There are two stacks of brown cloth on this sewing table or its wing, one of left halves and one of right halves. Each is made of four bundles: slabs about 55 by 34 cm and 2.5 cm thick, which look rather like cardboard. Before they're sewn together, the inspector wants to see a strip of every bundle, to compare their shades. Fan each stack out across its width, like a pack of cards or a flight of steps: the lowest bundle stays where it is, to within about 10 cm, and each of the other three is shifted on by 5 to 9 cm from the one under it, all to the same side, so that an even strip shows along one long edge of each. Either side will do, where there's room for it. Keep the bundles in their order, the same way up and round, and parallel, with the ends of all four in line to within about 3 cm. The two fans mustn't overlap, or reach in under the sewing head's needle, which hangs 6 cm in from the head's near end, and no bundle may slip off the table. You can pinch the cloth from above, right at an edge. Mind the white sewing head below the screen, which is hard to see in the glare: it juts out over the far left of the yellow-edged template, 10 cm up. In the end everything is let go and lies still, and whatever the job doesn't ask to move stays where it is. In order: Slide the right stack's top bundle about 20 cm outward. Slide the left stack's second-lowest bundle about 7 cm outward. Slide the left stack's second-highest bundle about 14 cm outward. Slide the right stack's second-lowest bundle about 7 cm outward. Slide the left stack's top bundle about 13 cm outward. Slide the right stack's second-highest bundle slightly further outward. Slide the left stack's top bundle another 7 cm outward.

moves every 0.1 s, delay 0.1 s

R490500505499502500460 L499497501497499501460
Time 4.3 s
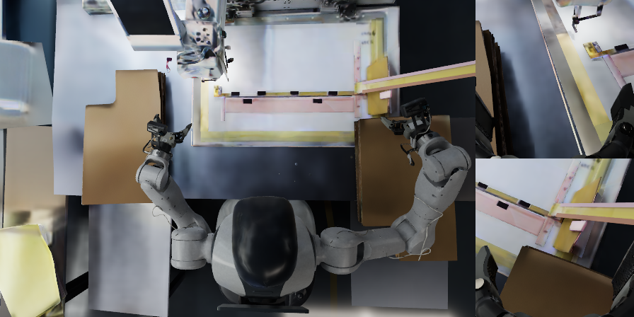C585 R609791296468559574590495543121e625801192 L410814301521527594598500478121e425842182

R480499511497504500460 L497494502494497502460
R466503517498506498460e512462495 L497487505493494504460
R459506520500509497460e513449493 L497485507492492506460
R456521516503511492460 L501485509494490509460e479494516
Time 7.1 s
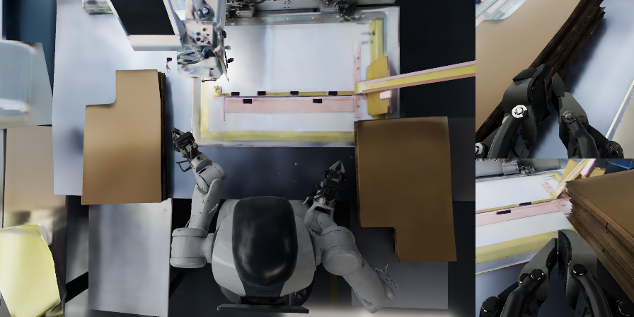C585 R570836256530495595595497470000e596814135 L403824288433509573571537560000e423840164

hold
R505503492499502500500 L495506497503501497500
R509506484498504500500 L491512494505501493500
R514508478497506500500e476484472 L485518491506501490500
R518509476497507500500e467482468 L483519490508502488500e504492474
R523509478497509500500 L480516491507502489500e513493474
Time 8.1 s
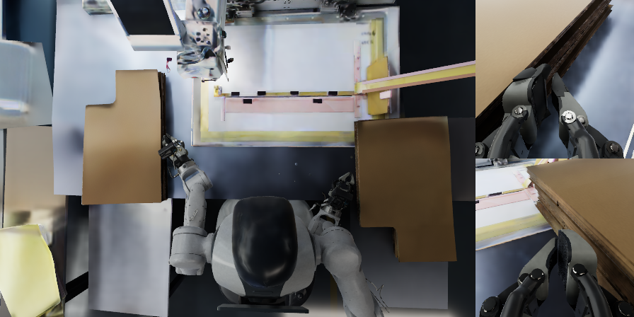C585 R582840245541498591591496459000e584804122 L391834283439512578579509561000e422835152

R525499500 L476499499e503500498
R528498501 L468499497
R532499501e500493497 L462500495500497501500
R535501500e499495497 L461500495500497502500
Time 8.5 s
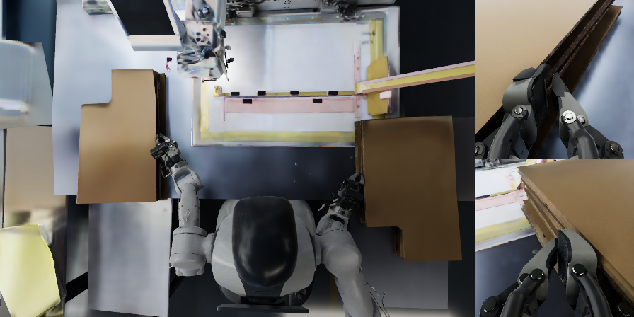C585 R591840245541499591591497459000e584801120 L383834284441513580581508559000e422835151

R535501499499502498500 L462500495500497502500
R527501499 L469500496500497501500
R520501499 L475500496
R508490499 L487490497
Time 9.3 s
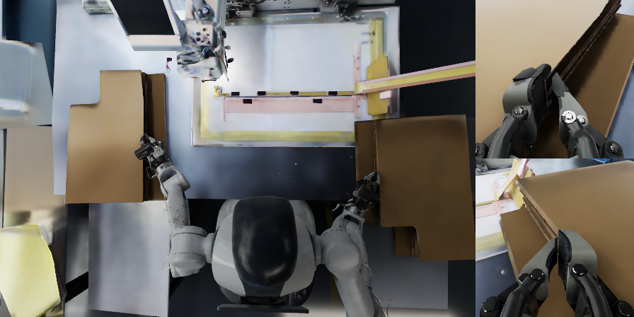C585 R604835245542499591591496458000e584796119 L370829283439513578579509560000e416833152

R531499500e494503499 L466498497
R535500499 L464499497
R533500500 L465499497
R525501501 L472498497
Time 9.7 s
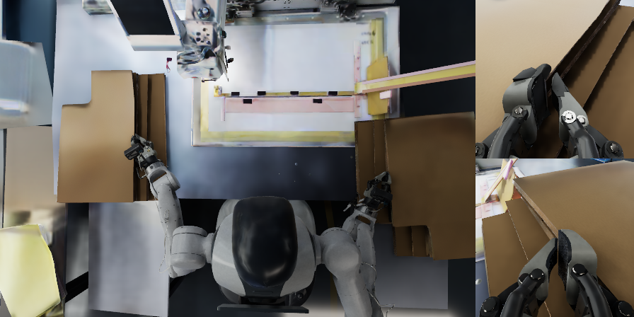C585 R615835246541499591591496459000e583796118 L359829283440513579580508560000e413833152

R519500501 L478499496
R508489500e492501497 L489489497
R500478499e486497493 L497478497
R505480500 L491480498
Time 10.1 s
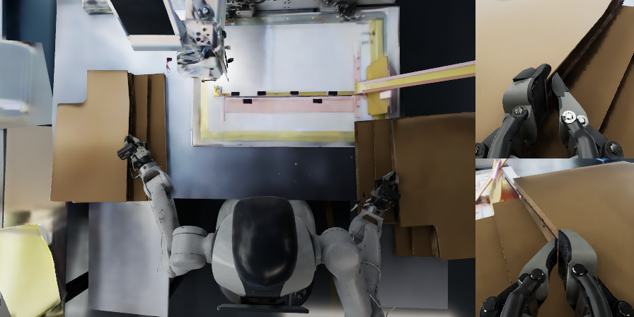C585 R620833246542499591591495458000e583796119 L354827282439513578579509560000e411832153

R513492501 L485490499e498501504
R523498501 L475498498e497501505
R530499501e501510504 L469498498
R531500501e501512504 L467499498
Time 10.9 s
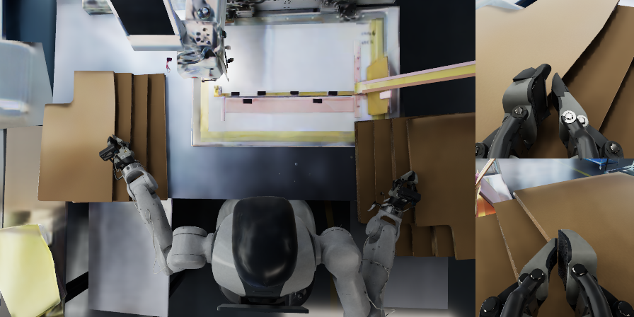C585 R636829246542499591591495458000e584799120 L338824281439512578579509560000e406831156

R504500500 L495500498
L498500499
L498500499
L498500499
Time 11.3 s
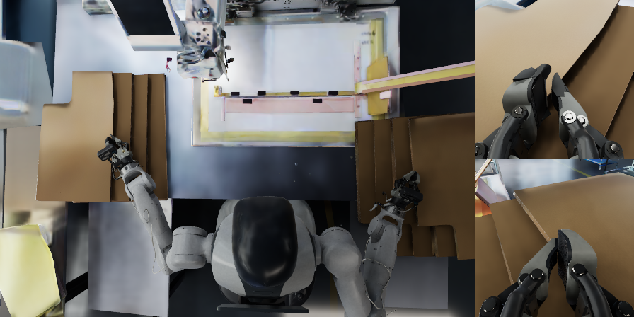C585 R637829247542499591591495458000e585799120 L337824281439512578579509561000e405831156

L498500499
L498500499
L498500499
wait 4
R497493500 L503492500
R493487500 L507485500
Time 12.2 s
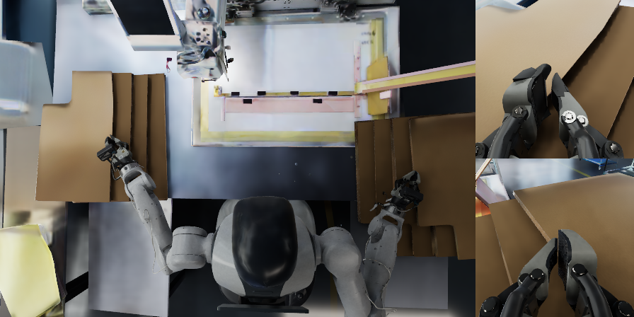C585 R637829246542499591591495458000e584799120 L336823281438512578578509561000e405831156

R495472492 L509469493
R499463483 L509459486
R508460468500500499540e460483483 L506455472500501501540
R514462456499500499540e450487485 L504457461500501501540
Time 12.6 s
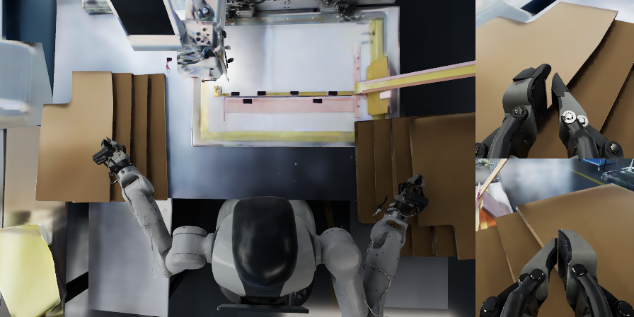C585 R637818242542499591591496458005e579793116 L338811276438512577578509562005e405829153

R522466448500502499540 L502465454500501501540
R522472449500502499540 L502471454500500501540
R516483461499501499540e472499498 L502482464499500500540e519497482
R510489472499501499540e477510501 L504488476499500500540e515499489
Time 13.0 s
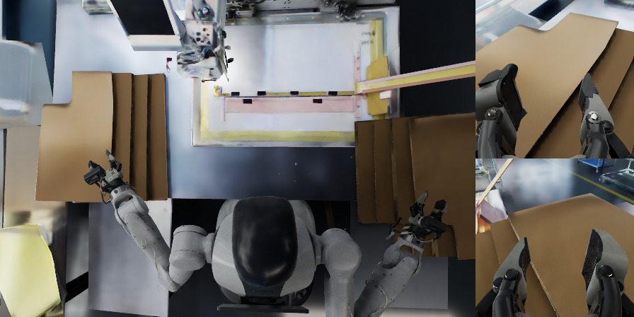C585 R644805224542499591591496458065e564787112 L339797259438512578579509561065e410826143

R504492487501501500540 L503494489500500500540
R500497496500500500534 L503499498500501500534
R497500501500499500519 L503501501500501499519
R497500501500499500506 L503501501500501500506
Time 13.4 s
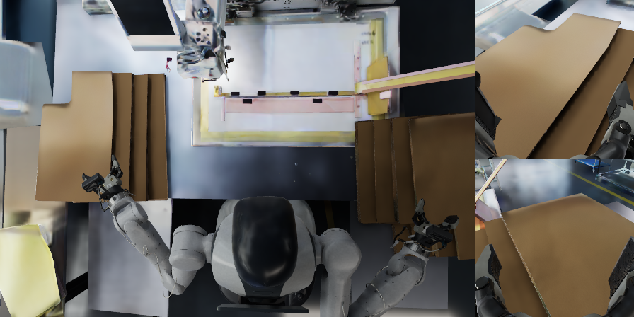C585 R647803218543499590590495457117e559789112 L339794254438511577578509562117e413825140

R497500502 L503502502
R497500502 L503502502
R498500501 L502501501
hold
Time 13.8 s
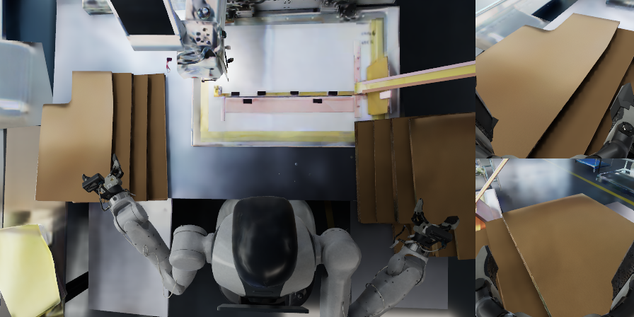C585 R646803218543499590590495457121e559789112 L339795254438511578578509561120e413825140

hold
hold
hold
hold
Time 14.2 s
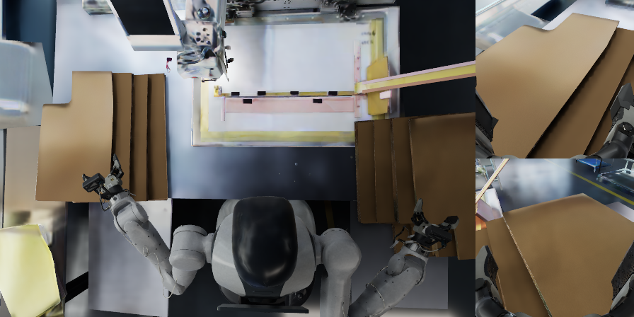C585 R646803218542499591590495458121e559789112 L339795254438511578578510561120e414825140

hold
hold
hold
hold
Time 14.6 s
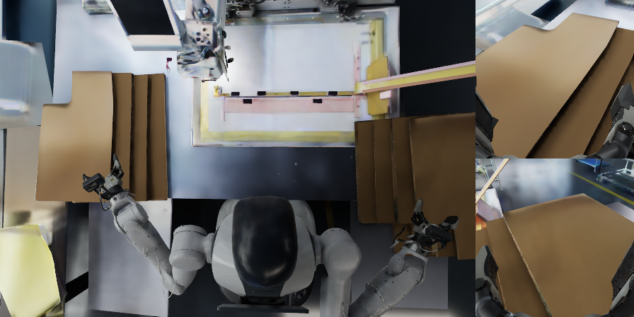C585 R646803218542499591590495458121e559789112 L339795254438511578579510561120e414825140

hold
hold
hold
hold
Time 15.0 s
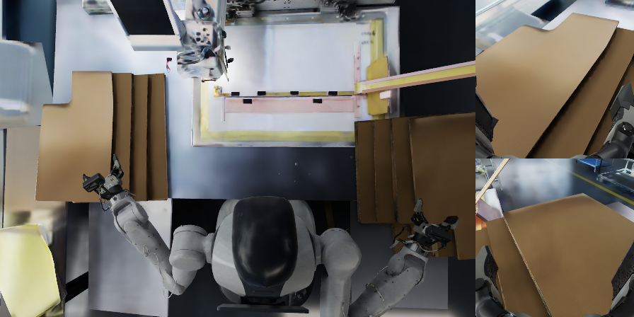C585 R646803218542499591590495458121e559789112 L339795254438511578579510561120e414825140

done
